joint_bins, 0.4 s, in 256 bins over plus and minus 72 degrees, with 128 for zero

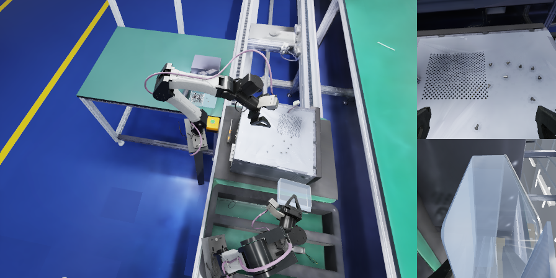R joints 9 104 21 70 -46 -98, 335 -132 128, 55 82 -15, 11 11 99, 30. L joints -14 56 48 -24 12 7, 307 199 262, 75 -39 -54, -46 -89 0, 89. Camera -42 -271 1035, 8 46 -88, 99 -17 0

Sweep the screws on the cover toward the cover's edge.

128 128 128 128 129 128 0 128 128 128 128 128 128 255
